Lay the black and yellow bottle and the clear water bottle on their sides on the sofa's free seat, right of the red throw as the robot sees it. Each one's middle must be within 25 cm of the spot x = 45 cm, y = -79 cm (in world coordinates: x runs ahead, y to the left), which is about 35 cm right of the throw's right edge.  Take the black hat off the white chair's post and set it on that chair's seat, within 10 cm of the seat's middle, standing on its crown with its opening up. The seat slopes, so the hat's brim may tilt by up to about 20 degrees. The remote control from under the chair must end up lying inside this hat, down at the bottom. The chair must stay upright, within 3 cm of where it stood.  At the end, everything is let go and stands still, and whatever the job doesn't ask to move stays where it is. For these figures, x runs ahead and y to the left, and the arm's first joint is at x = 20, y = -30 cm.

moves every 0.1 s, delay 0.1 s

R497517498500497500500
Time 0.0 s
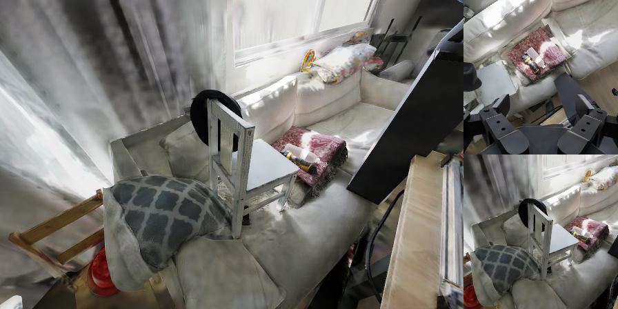C543 R600466435501600499599499512085

R495533496500495500500
R491560492500491500500
R489573490500489500500
R487586488499486500500
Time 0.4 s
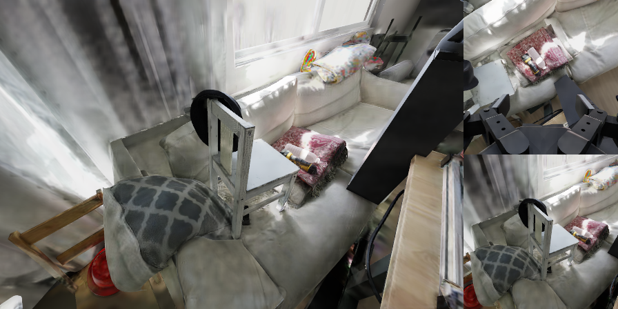C543 R597483433500600500598500521085

R487588488499486500500
R487590487499486500494
R487590486500486500494
R488590486500486500493
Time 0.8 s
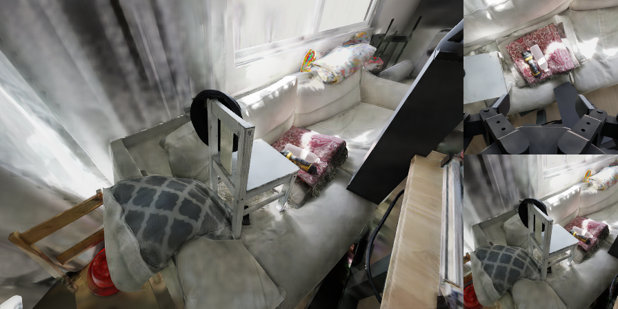C543 R592514430500600500593500537080

R488590486499485499500
R488590486499486499500
R488590486499486499500
R489590486499487500500
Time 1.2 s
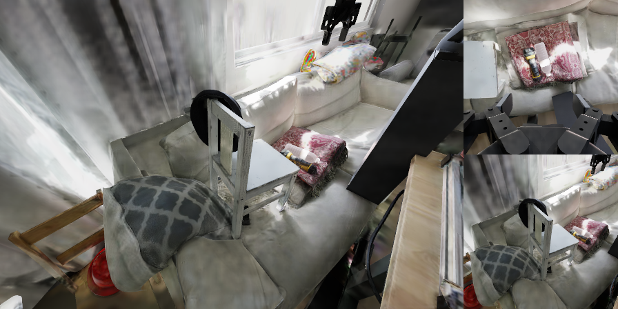C543 R587546426500600501585500553078

R490590486499487500500
R491589486499488500495
R492590487500489499495
R492588489499491499493
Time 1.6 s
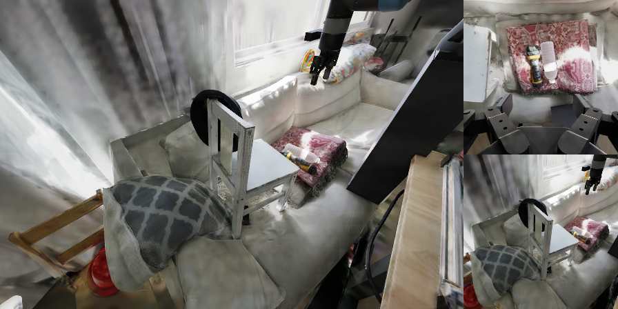C543 R583578422500600501576500565073

R493587490499492499500
R494583490499494500500
R496581490500494500500
R496578492500496500500
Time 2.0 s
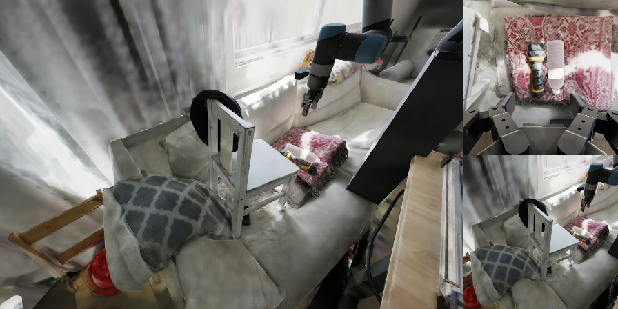C543 R580609420499600501571500571071

R497578493499496499500
R498577493499498499494
R499576493499498499494
R500564494500499500493
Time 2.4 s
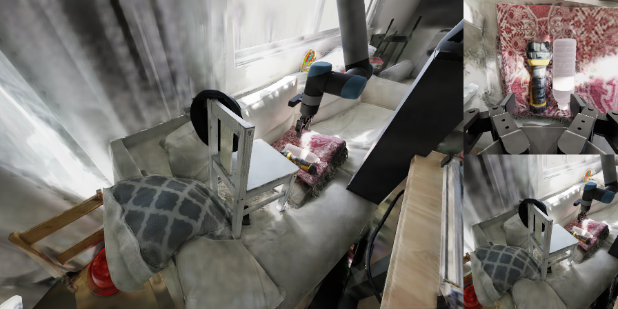C543 R578637418500600500568500573066

R500552495
R501527496
R501512497
R502500497
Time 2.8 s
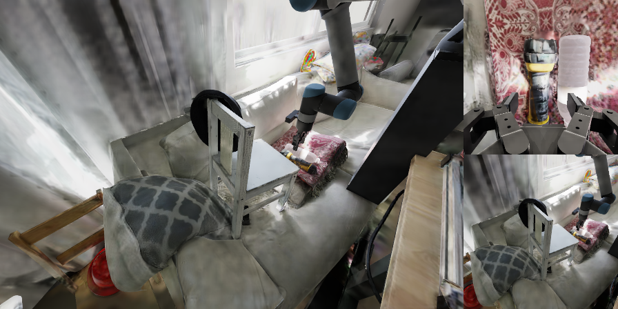C543 R578649418500600501568500573064

R502500498
R502500497
R502500497
R501500498
hold
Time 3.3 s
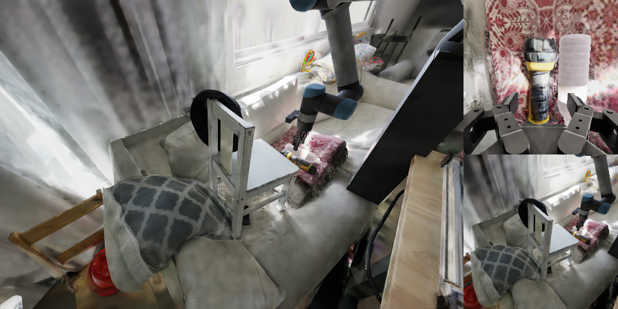C543 R578649417500600500568500573064

hold
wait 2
R503514494500501500500
R505527489500502500500
R508542484500503500492
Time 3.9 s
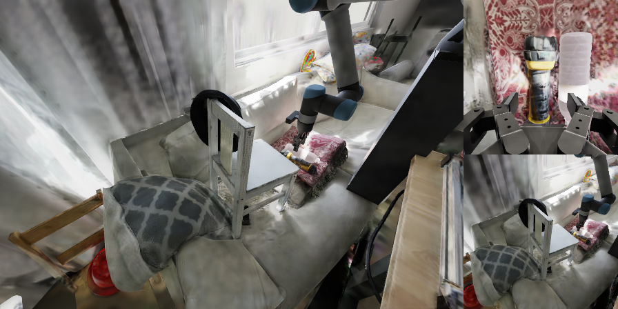C543 R579654415500600500569500573064

R508545483500504500492
R506539487500503500491
R503529492
R501521498
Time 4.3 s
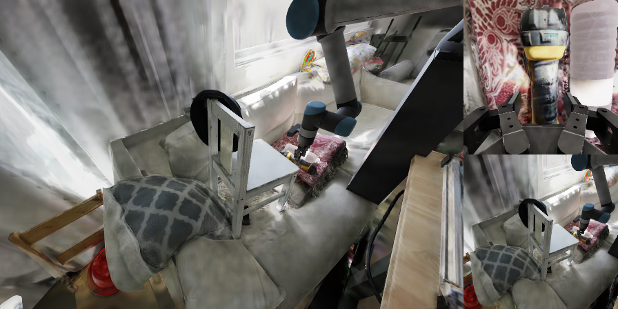C543 R582668411500600500571500570055

R500520499
R500519500
R500519500
R500512500
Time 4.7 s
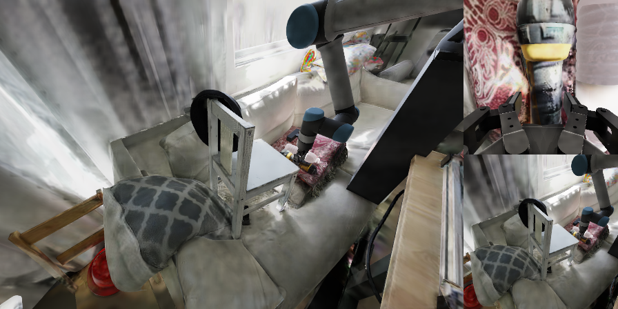C543 R582674410500600500571500570055

R500506500
hold
hold
R499500501500500500460
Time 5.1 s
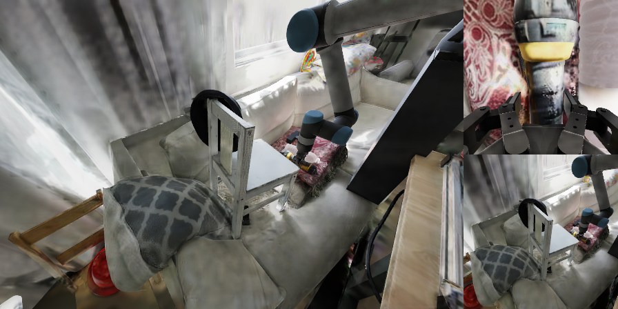C543 R582676410500600500571500570055

R499500501500500500460
R499500501500500500460
R499500501500500500460
R499500501500500500462
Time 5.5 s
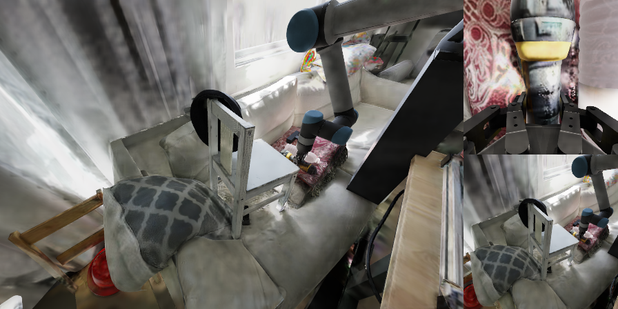C543 R582676410500600500571500570038

R500500501500500500462
R500499501500500500462
R499499500
R499499500
R500500500
hold
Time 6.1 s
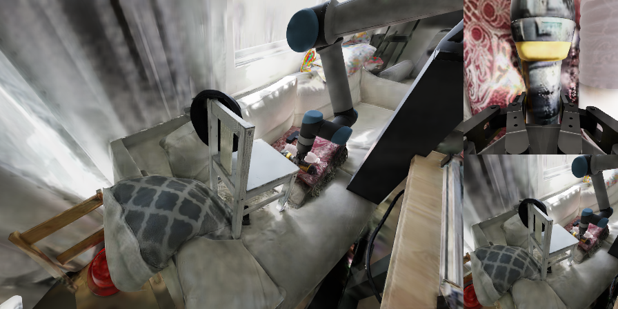C543 R582676410500600500571500570038

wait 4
R500484500
R500468500
R501447501500498500490
R501439503
R509436510500497500490
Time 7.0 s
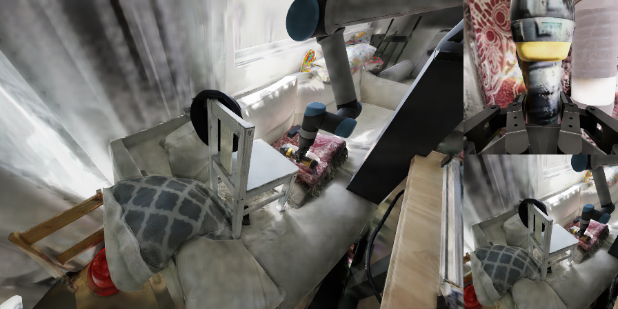C543 R582660410500600500570500572038

R516439517
R534452533
R547462545500499500490
R560481557
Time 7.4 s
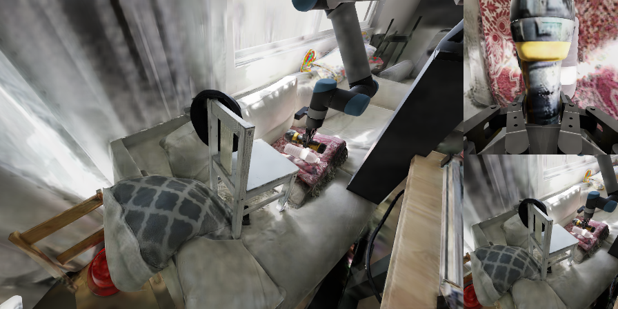C543 R595641423501600499568500573038

R564491560
R566500561
R566500559
R566500559500499500490
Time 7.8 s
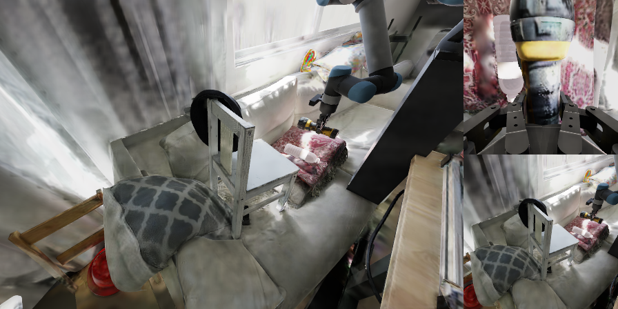C543 R616640442500600500568500573038

R566500560
R566500561
R566500561
R566500561
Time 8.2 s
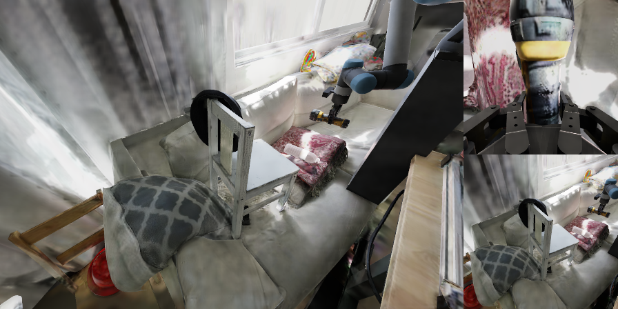C543 R639640464500600499568500574038

R566500562
R566503562
R566506562
R563515558
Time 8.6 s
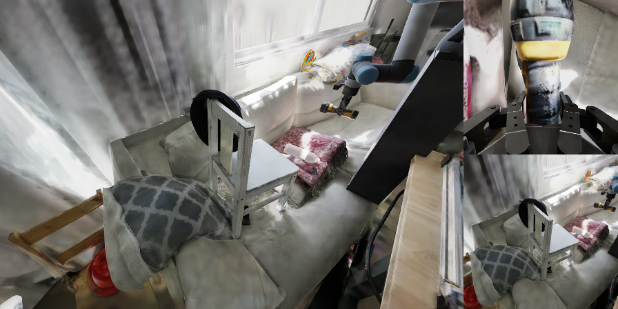C543 R663641486500600499568500574038

R560522556
R551535549
R544542543
R534553533
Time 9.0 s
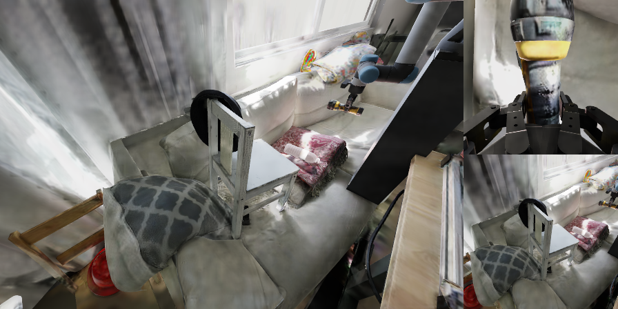C543 R684654506500600500568500574038

R529559528
R523564523
R522565522
R517557516
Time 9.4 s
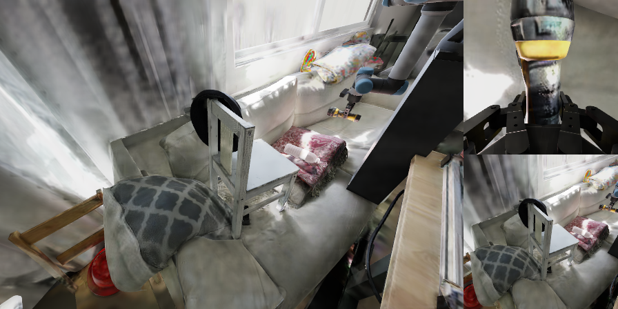C543 R692673515500600500568500574038

R513548512
R507534505
R504526502
R501521499
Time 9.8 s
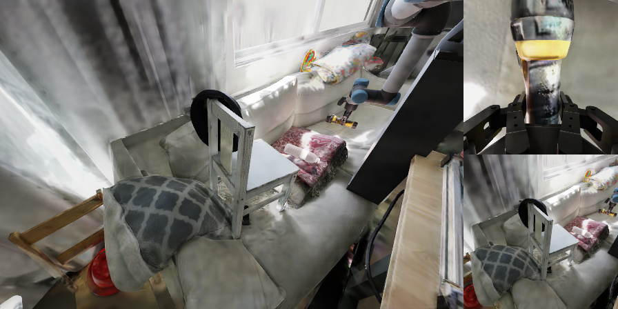C543 R695687519500600500568500574038

R500521499
R500514498
R500507498
R500501498500499500524
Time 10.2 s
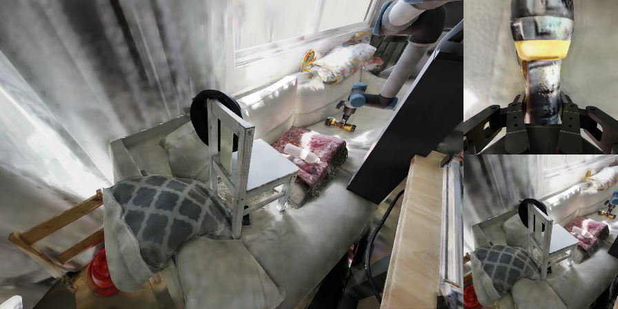C543 R695692519500600500568500574038

R500501499500499500524
R500501498500499500524
R500501499500500500520
R500501499500500500508
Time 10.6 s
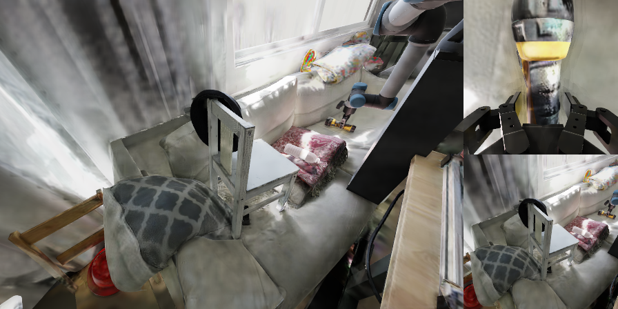C543 R695692519501600500567500574062

hold
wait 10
R500485500
R499470500
R494452494
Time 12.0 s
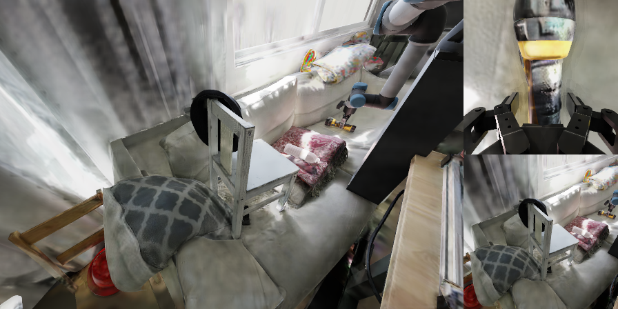C543 R695688518500600500567500574062

R489445490
R474440475
R464440466
R455442457500500500508
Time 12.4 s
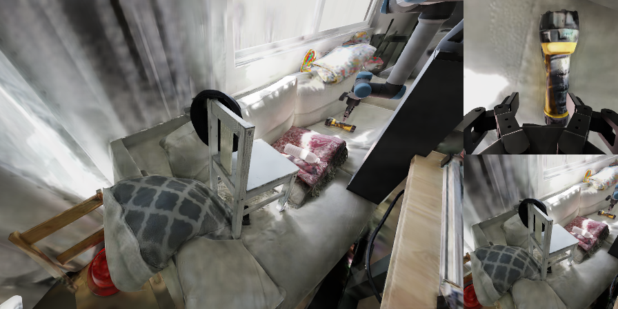C543 R687669509500600499567500574062

R453444456501500500508
R448451453501500500511
R444456452
R439467451501500499500
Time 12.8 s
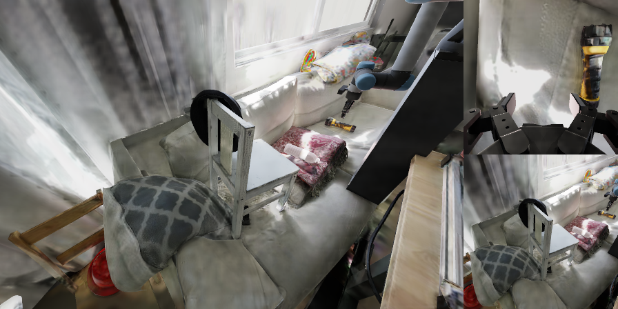C543 R669651491500600500567500574073

R436473450
R433483449502500498500
R432489448
R431497448502500498500
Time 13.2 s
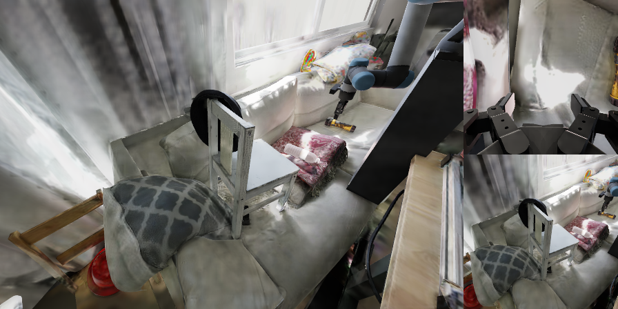C543 R646644473502600502567497574073

R431500448502499498500
R430502448503499498500
R430502448
R430503448502500498500
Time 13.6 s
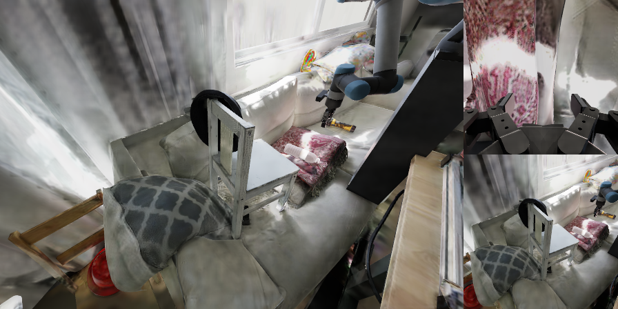C543 R621644454504600505566494574073

R430503447
R433502449502500498500
R436502452502500499500
R448501463
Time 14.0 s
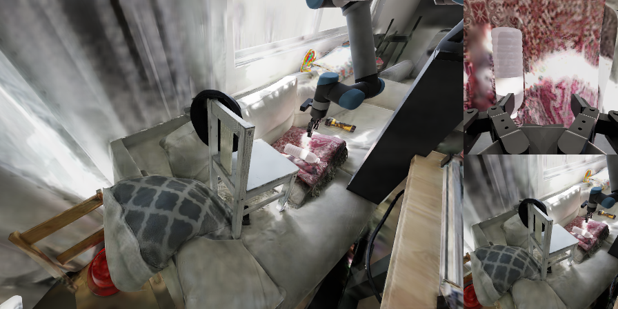C543 R594646434506600507566491574073

R457500471502500499500
R477499486
R489498495
R498498501
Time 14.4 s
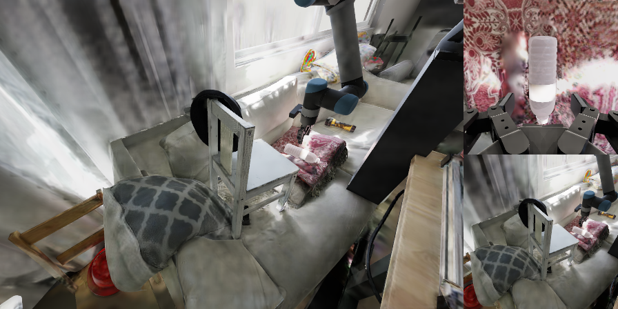C543 R587646428507599508566489574073

R498498501
R498499501
R498499502
R498499501
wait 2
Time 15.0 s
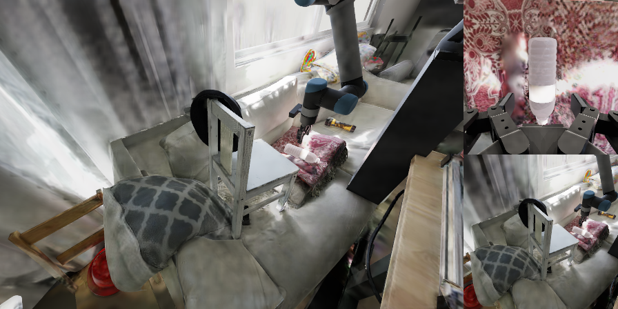C543 R586646428507599508566489574073

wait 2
R501515501
R502530502
R504547504
R505553504
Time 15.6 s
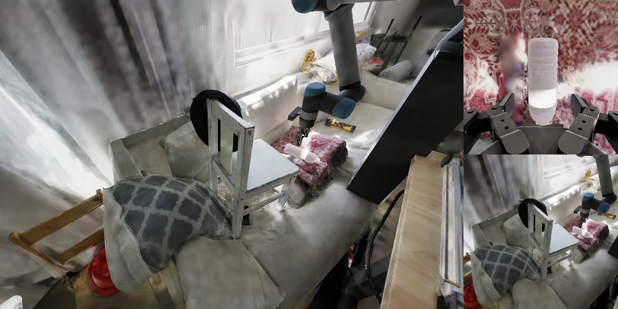C543 R586654429507599508566489574073

R505547503
R504537501
R504526500
R504523500
